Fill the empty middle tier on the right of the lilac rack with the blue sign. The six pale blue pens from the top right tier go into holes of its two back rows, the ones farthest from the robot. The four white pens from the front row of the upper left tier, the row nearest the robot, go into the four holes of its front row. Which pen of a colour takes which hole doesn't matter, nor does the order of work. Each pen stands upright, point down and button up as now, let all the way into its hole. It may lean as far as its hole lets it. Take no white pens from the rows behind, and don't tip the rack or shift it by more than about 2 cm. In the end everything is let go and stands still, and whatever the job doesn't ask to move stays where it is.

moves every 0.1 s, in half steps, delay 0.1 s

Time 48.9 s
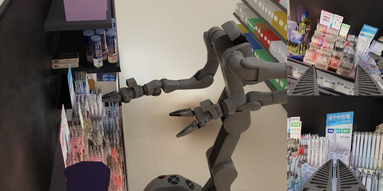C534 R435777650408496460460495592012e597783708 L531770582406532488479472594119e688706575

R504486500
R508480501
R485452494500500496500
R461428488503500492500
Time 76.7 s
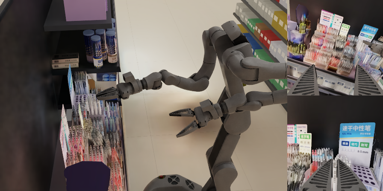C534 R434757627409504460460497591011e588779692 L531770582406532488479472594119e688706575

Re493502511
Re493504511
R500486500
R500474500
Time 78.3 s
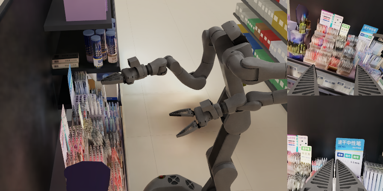C534 R441738635408503460460497592005e584779695 L531770582406532488479472594119e688706575

R511500529
R509502527
R506502517
R513476544500500502500
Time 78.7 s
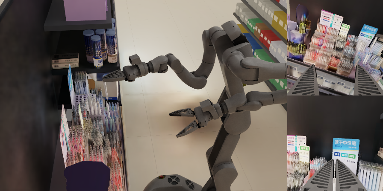C534 R443738641408503460460497592005e585780698 L531770582406532488479472594119e688706575

R522450579
R518464554
R509488513
R504498498
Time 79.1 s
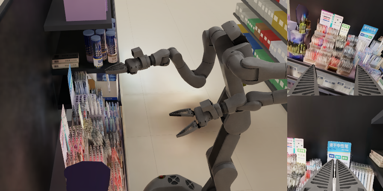C534 R446732651408503461460497592005e584781701 L531770582406532488479472594119e688706575

hold
hold
hold
hold
hold
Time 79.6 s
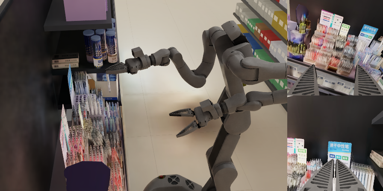C534 R446732651408502460460497592005e584781701 L531770582406532488479472594119e688706575

hold
R496508500e502500502
R488532497e513504507
R480564496e531508513
R478594496e546510517
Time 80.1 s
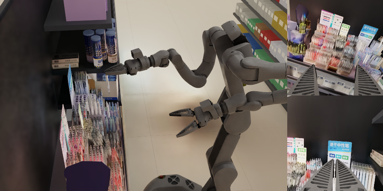C534 R444735651408502460460497591005e586781702 L531770582406532488479472594119e688706575

R484612498e554510520
R492620501e558508522
R502618504e554506520
R508598505e544504517
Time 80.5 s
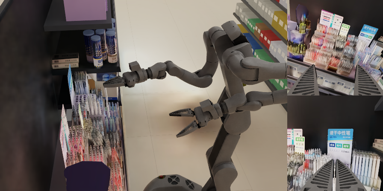C534 R442755650409502460460497591005e596783706 L531770582406532488479472594119e688706575

R510564505e529502511
R506530505e514500505
R502510502
hold
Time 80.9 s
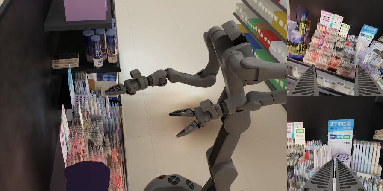C534 R443766650409502460459497591005e601783708 L531770582406532488479472594119e688706575

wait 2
R500510502502500502500
R500516502502500504500
R500526502
R502530500
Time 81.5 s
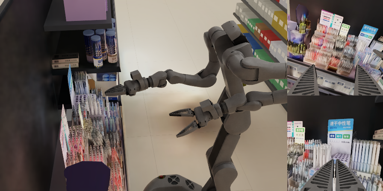C534 R443768651408501460460496591005e602783709 L531770582406532488479472594119e688706575

R502524500
R500524498
R500526498498500502500
R500524498
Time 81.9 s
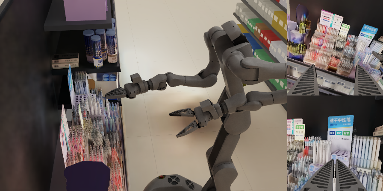C534 R443773651408501460460496591005e603783709 L531770582406532488479472594119e688706575

R502520498
R502518498
R500514498500500500509
R500508498500500500509
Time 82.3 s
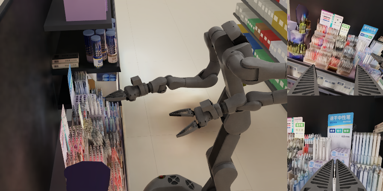C534 R443777651408500460460496592006e604783710 L531770582406532488479472594119e688706575

R502500498500500500507
R502496496
R506488497
R508480497
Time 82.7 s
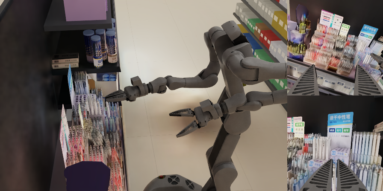C534 R443777651408500460460496592013e604783709 L531770582406532488479472594119e688706575

R502464460502500498500
R492450423502500496500
R486430404500500496500
R482424404
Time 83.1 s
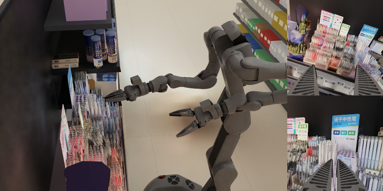C534 R443771642408503460460495592013e601783705 L531770582406532488479472594119e688706575

R485430414
R486442426
R492468459
R496484485
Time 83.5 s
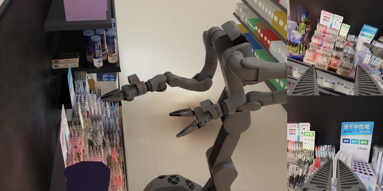C534 R441760626408503460460496592013e594780695 L531770582406532488479472594119e688706575

R498496498
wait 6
R496492496
R491486493
R483488490
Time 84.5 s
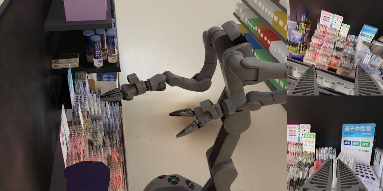C534 R440758625408503460460496592013e592780693 L531770582406532488479472594119e688706575

R477494488
R477498490
R479498494
R484498498
